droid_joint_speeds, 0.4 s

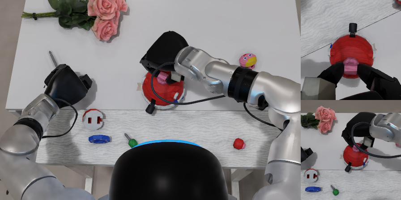R joints -88 -33 90 13 -5 11 5, 332 11 120, -8 6 -100, 46 89 1, 18, tips -8 64 126, -13 91 123, -48 36 55. L joints -55 53 -95 46 44 9 53, 355 264 27, 44 29 -85, 47 -88 -6, 36, tips 20 61 125, 19 105 130, 51 47 52. Camera -1 2 845, 35 5 -93, -1 -100 -6

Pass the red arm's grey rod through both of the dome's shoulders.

[-0.04, 0.06, 0.03, 0.36, -0.07, -0.62, -0.06, 1.00, 0.000, 0.000, 0.000, 0.000, 0.000, 0.000, 0.000, 0.000, 0.000, 0.04, -0.29, 0.05, 0.56, -0.11, -0.21, 0.16, 0.56, 0.001, -0.002, 0.000, 0.000, 0.000, 0.000, 0.000, 0.000, 0.000]
